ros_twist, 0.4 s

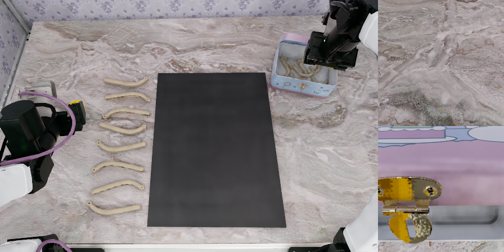R 453 -316 142, 34 -12 -93, -27 -96 2, 37. L 361 347 98, 88 14 -46, 13 -99 -6, 85. Camera 1 -1 704, 44 2 -90, 0 -100 -2

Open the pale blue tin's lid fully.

right_twist: {linear: {x: -0.071, y: 0.042, z: -0.010}, angular: {x: -0.15, y: -0.49, z: -0.04}}
right_gripper: {position: 0.038}
left_twist: {linear: {x: -0.055, y: -0.049, z: 0.053}, angular: {x: 0.06, y: 0.31, z: -0.69}}
left_gripper: {position: 0.072}
